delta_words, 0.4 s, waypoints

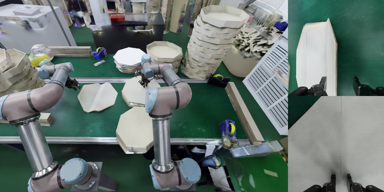R 19 866 837, -2 100 -1, -84 -2 -55, 23. L -601 849 781, 53 85 -6, -84 53 10, 53. Camera 970, 1 77 63, 100 -1 0

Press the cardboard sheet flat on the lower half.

R right 2 down 10 near 1 tipaway 0 open 1 L right 0
